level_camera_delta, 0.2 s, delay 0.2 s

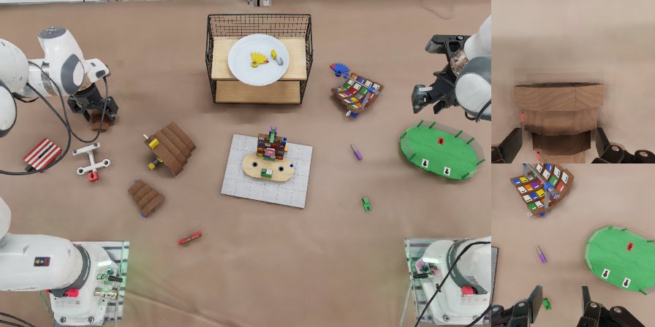R 434 787 408, -1 100 -1, 100 1 1, 46. L -526 1054 525, -2 97 -23, 100 2 -3, 78. Camera 1065, -3 95 32, 100 3 0

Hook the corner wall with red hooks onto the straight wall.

R500501500500500500501 L500500500500500500458
